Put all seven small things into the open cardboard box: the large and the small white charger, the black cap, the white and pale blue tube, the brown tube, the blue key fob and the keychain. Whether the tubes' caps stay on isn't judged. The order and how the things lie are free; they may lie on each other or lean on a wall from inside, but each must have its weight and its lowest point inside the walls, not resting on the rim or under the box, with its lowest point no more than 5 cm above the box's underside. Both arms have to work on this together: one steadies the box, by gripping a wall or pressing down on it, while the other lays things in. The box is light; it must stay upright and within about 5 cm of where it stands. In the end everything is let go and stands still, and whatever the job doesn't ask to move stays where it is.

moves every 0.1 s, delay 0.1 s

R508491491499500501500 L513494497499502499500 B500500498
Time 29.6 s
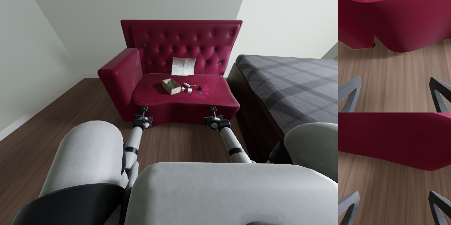C546 R587659385512566574598480502089e577605268 L451659386488566574597522497089e459605270

R515483481498500501500 L527487495498505499500
R523478477498501501500 L535484494499506498500
R522485472496501501500 L535487492498506498500
R519486472495500502500 L533489490497505498500
R513489481497500501500 L523491494498504499500e509504496
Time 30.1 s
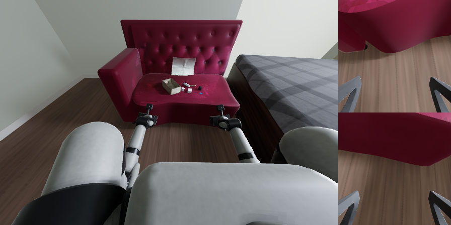C546 R593650378511568572599483501089e582606261 L462652384494568573597520489089e459606268

R515487482498500500500 L524490495499504499500e509504496
R515485477497500502500 L533489492498505497500
R520481474497500502500 L537485492498506497500
R514487482 L525489496499504498500
R511489482497500500500 L525489496499504498500
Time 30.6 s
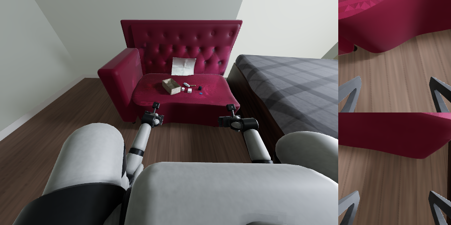C546 R603640367510571570599486500089e588605252 L476646380502571570596518479089e461607266

R513487477496500502500 L530485494498505498500
R520479475497500501500 L537482494499506498500
R513486482 L525485498500504499500
R510489482497499501500 L524484498500504499500
R513487477496500503500 L529483496499505498500e511500506
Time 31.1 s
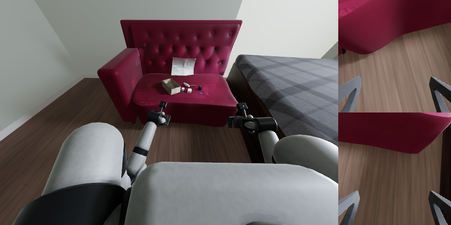C546 R611629354508574567599488501089e594601242 L490639371509574566595514472089e465604262

R521479475497501501500 L536480496499506497500e514500507
R511486483 L526485498499504498500
R510488483497499501500 L525486497499504499500
R512486477496499503500e516488488 L530483496499505499500
R520478475497501501500 L536478496500506498500
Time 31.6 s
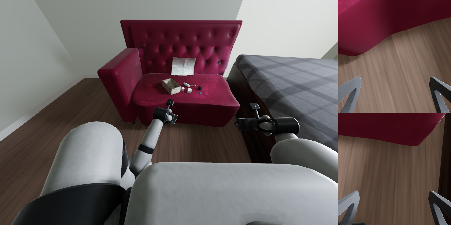C546 R618622343505577564600493501089e598598237 L503634368516577562593511464089e469604265

R512487483497500500500 L524482499501504498500
R509490483496499501500 L523484499500503498500
R512486478496499502500 L529484495498505499500
R520478476497501500500 L537479495499506498500
R510487483 L525483499500504498500
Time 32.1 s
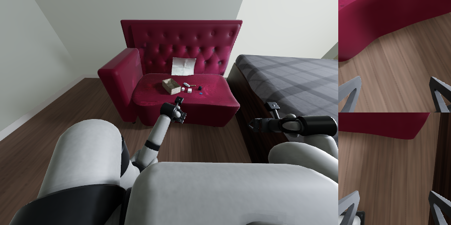C546 R625615338505579561600495499089e602596236 L515630370523578558589507456089e471606273

R509489483497499502500e514482487 L525486497499504498500
R512485479496499503500e517477485 L530485494498505499500
R523481476496501499500 L535482494499506498500
R511489483496500501500 L525483498500504498500
R507494484496500502500 L520488498500503499500
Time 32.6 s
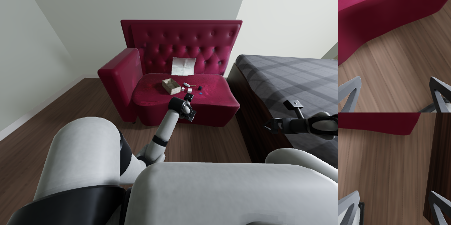C546 R633605329504581559600496498089e608587230 L529623367530579554585503448089e477603278

R508493486497500502500 L520490497499503500500
R510491487 L519489497500504499500
R506495489e507485490 L515489499501503499500
R505496491498500501500e507485491 L513492498
R506497493 L512493498500502500500
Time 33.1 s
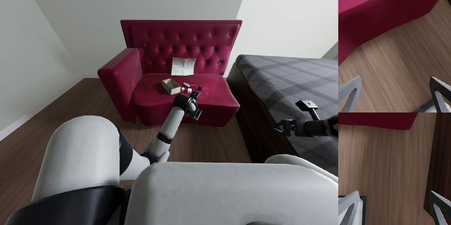C546 R639598317501583556600500498089e613579221 L538616360534579551583501444089e482599276

R503497495 L510494499
R502497495499499501500 L508494499500502500500
R503497496 L509494499
R504496496 L509494500
R502498497 L508495499500501499500
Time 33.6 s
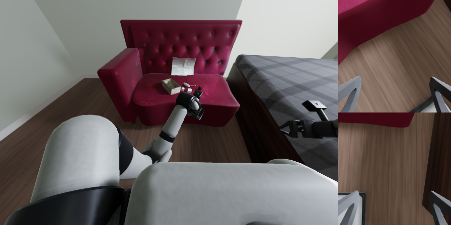C546 R641596315501584554600500498089e614576219 L542614360535579550582500443089e485598277

L504496500
L502498500
L503497500
L503497500
L502498500
hold
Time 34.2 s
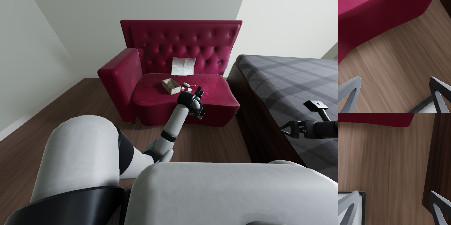C546 R641596314501584554600500499089e614575218 L543613360536579550582499442089e486598277

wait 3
B505499502
B509498504
B514497505
B517497505
B519496505
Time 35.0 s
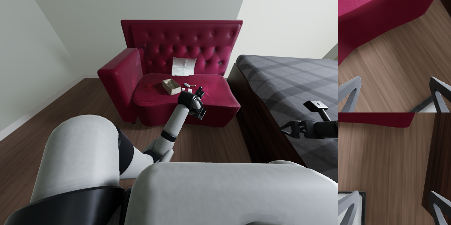C546 R638595318501584554600500498089e610574222 L541612364537579549581499441089e482597282

B519496506
B519496506
B519496506
B518496506
B518496505
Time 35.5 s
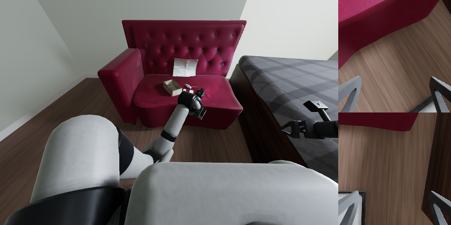C546 R637597317501584554600500499089e611576221 L540615362536579550582499442089e482599280

B518496505
B519496505
B519496506
B519496506
B519496506
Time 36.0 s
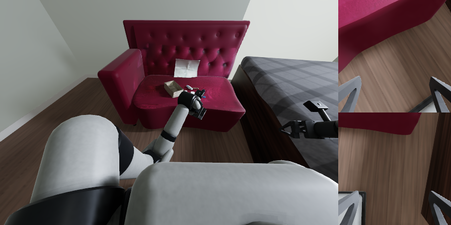C546 R638598318501584554600500498089e611577222 L540616363536579550581499442089e482601281

B518496506
B518496506
B518496505
B518496505
B519496505
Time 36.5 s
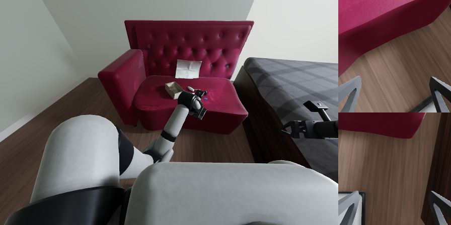C546 R636593318501584554600500498089e609572223 L539610364536579549581499441089e481595283

B519496506
B519497506
B519497506
B518496506
B518496505
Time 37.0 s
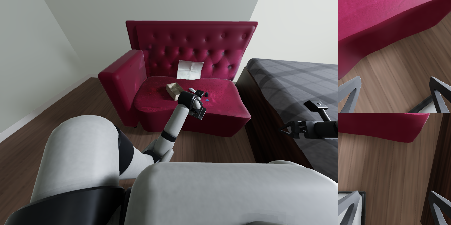C546 R638596315501584554600500498089e610575219 L541614361536579549581499441089e482598279

B518496505
B518496506
B519496506
B519496506
B519496506
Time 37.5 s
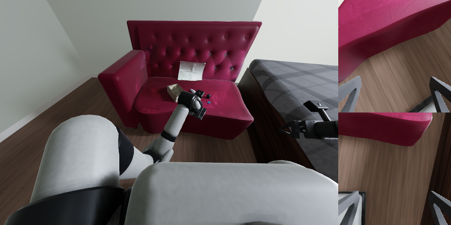C546 R636598314501584554600500498089e609577218 L539616360536579549581499441089e480600278

B518496505
B518496505
B518496506
B518496506
B519496506
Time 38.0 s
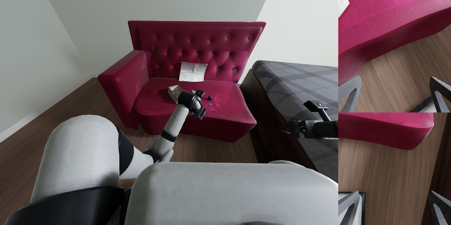C546 R637596317501584554600500499089e610575221 L539614362536579550582499442089e481598280

B519496506
B519496505
B519496505
B518496506
B518496506
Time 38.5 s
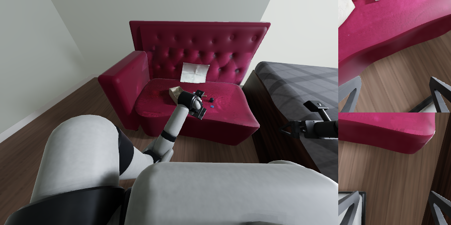C546 R635597316501584554600500499089e608576220 L538614362536579550582499442089e480599279

B518496506
B518496506
B518496505
B518496505
B519496505
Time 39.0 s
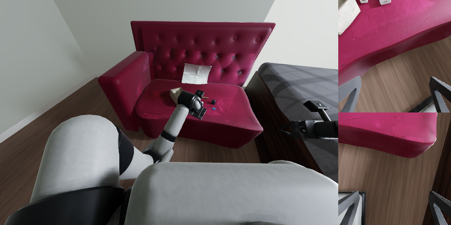C546 R639599318501584554600500498089e612578222 L541616363536579550581499442089e483601281

B519496506
B519496506
B519496506
B518496506
B518496506
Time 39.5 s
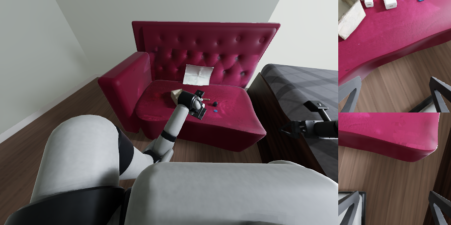C547 R637598316501584554600500499089e610577220 L539615362536579550581499442089e482600279

B518496505
B518496505
B518496505
B518496506
B519496506
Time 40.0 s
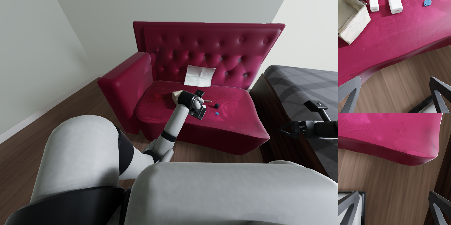C546 R635597318501584554600500498089e608576222 L538614363536579550581499442089e479599281

B519496506
B519496506
B519496506
B518496506
B518496505
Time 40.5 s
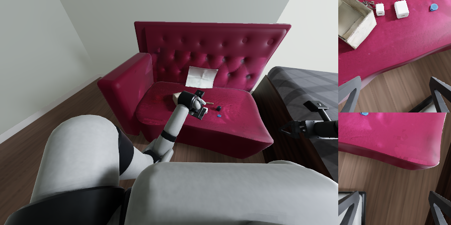C546 R638598316501584554600500498089e610577220 L541615362536579549581499441089e482600280

B518496505
B518496506
B518496506
B518496506
B518496506
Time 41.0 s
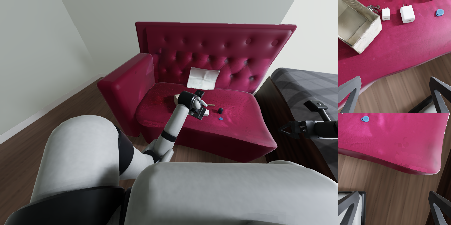C546 R638598317501584554600500498089e611577222 L541615363536579550581499442089e483600281

B519496505
B519496505
B519497506
B519497506
B518497506
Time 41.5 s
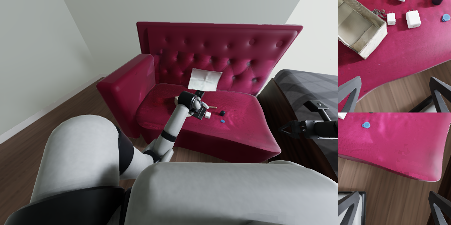C546 R637596317501584554600500499089e610575220 L539614361536579550582499442089e481599279

B518497506
B518497505
B519497505
B519497505
B519497506
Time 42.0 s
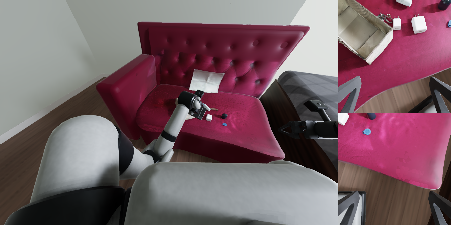C546 R638596315501584554600500498089e611575220 L541613361536579550581499442089e482598279

B519498506
B519498506
B519498506
B518497506
B518497505
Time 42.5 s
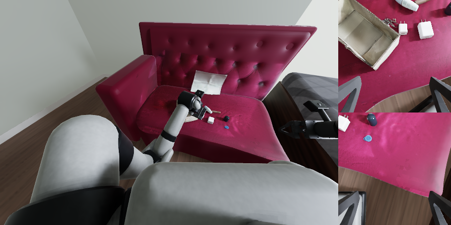C547 R643600319500584554600500499089e617579223 L545617364536579550582499443089e488602281

B518497505
B519498506
B519498506
B519498506
B519497506
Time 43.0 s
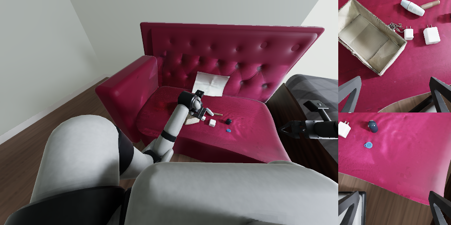C546 R638599318501584554600500498089e610578222 L541616364536579549581499441089e482601282

B519497505
B519497506
B519497506
B518498506
B518498505
